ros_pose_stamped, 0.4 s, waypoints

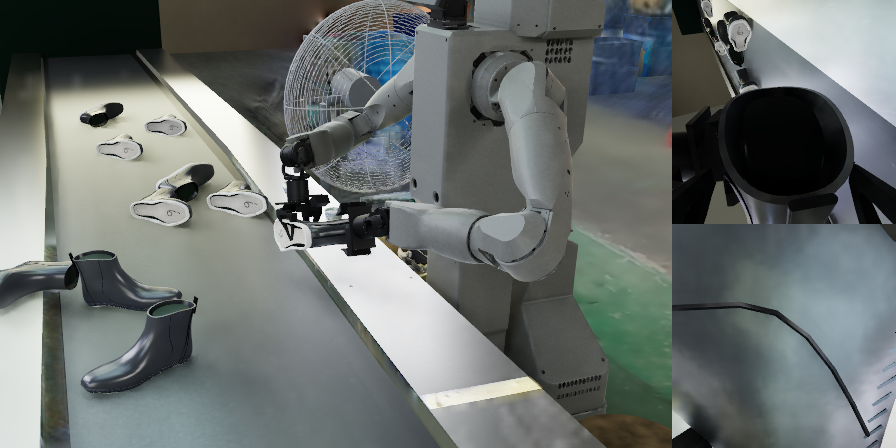R 409 -158 135, 4 31 -95, 94 32 14, 58. L 328 -64 170, 23 -88 -41, 2 42 -91, 84. Camera 961 1642 854, -32 -88 -34, -94 34 0
right_pose: {position: {x: 0.4090, y: -0.1575, z: 0.1353}, orientation: {x: -0.568, y: -0.808, z: -0.139, w: 0.075}}
right_gripper: {position: 0.0577}
left_pose: {position: {x: 0.3278, y: -0.0642, z: 0.1696}, orientation: {x: -0.052, y: 0.837, z: -0.535, w: 0.102}}
left_gripper: {position: 0.0839}

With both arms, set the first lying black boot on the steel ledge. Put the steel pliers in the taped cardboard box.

right_pose: {position: {x: 0.4010, y: -0.1506, z: 0.1330}, orientation: {x: -0.553, y: -0.820, z: -0.129, w: 0.069}}
right_gripper: {position: 0.0181}
left_pose: {position: {x: 0.3112, y: 0.0052, z: 0.1969}, orientation: {x: -0.052, y: 0.840, z: -0.530, w: 0.105}}
left_gripper: {position: 0.0848}
